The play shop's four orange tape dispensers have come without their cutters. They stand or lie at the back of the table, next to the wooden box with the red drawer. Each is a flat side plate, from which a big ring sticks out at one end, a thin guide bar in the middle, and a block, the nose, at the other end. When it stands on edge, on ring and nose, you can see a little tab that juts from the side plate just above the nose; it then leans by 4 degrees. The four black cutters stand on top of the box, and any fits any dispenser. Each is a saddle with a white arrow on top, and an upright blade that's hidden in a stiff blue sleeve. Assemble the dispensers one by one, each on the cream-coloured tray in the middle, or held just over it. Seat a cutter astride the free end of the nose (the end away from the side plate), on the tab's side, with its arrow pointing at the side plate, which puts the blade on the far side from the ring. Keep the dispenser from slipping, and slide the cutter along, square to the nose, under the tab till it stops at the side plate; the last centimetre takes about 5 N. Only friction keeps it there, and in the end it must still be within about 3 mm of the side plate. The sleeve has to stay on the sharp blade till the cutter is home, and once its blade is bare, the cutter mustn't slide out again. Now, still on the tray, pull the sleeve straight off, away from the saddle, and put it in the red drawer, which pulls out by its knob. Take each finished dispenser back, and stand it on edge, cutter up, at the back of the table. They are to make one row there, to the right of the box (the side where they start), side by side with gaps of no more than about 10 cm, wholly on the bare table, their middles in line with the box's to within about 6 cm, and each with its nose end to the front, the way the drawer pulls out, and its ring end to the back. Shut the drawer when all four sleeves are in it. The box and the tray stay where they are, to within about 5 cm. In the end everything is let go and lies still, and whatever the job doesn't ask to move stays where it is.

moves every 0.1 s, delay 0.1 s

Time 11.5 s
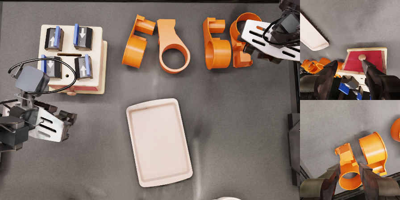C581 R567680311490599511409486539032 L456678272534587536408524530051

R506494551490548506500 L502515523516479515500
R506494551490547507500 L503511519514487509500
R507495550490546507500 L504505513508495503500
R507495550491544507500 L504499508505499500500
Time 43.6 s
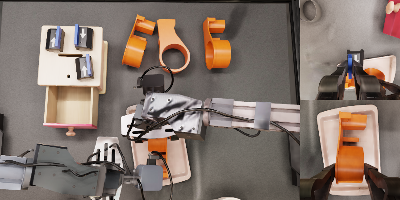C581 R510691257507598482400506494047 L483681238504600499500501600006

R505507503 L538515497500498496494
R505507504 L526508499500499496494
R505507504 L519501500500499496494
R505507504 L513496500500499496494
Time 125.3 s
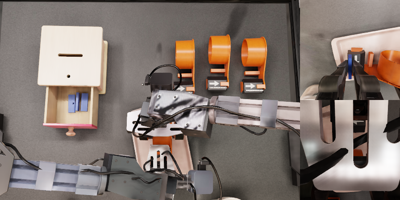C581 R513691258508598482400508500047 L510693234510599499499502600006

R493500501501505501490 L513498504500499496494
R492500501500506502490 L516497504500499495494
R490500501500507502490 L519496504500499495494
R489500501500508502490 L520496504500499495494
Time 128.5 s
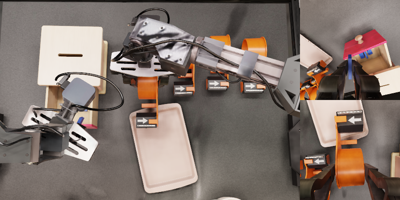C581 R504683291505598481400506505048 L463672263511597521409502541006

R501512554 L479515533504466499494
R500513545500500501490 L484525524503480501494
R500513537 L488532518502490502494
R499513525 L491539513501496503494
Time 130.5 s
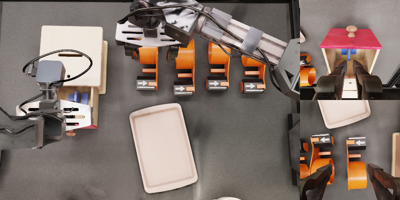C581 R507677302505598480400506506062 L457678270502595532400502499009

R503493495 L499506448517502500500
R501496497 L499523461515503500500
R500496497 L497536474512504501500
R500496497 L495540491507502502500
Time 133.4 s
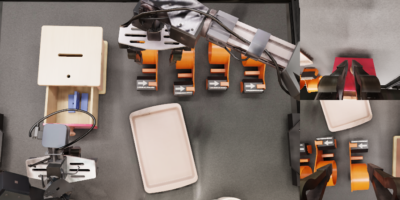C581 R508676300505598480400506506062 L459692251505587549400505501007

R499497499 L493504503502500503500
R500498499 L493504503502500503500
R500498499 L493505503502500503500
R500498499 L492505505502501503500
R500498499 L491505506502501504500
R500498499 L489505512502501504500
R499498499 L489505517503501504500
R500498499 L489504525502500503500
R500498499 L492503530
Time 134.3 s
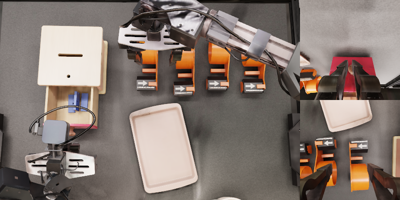C581 R508675300505598480400506506062 L457692254504587549400503502007

R500498499 L493502537
R500498499 L494502540
R500498499 L494502541
R500498499 L495502542
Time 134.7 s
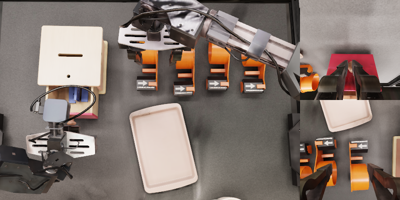C581 R508675300505598480400506506062 L457692265504587549400504502007

R500498499 L495502538
L494502534
L494502526
L494502520
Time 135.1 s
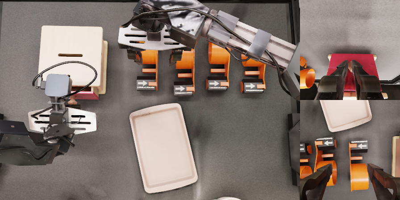C581 R508675300505598481400506506062 L458692278504587549400504502007

L494502515
L495502513
L495502510
L495502507
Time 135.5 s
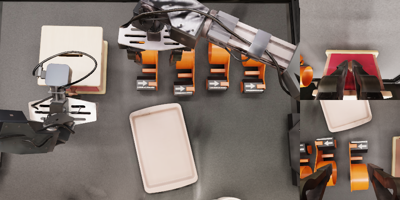C581 R508675300505598481400506506062 L457692283504587549400504502007

L496502499
L496501493
L496498482
L498495473501500501500
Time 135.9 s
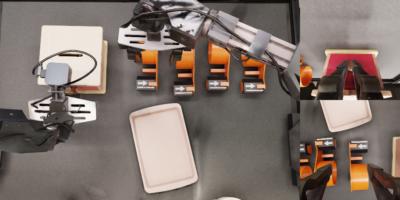C581 R508675300505598481400506506062 L457692282503587549400503502007

L498486468501500500540
L499478468502500500540
L497475472501500501540
L496476476501500501522
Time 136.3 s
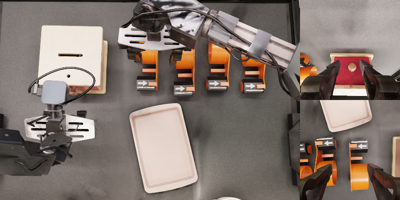C581 R508675300505598481400506506062 L457687271504587550400503502047

L497482484500500501510
L497489490
L497495495
L498498498
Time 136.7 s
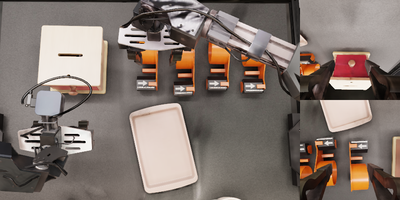C581 R508675300505598481400506506062 L457681266504587549400503501062

L498499499
L498500500
hold
hold
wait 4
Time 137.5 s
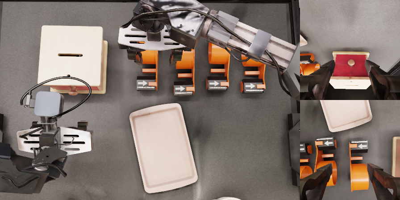C581 R508675300505598481400506506062 L457681266503587550400503501062

hold
hold
hold
hold
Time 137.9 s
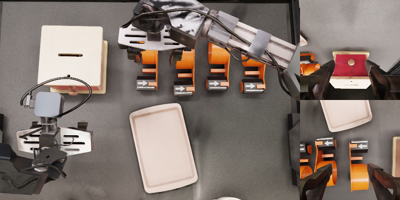C581 R508675300505598481400506506062 L457680266503587550400503502062

hold
hold
hold
hold
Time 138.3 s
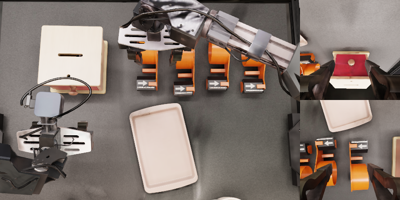C581 R508675300505598481400506506062 L457680266503587550400503502062

hold
hold
hold
hold
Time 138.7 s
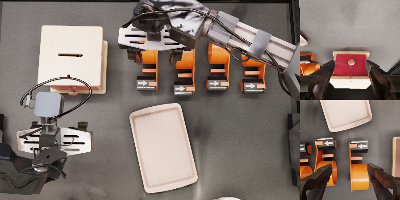C581 R508675300505598481400506506062 L457680266503587550400503502062

done
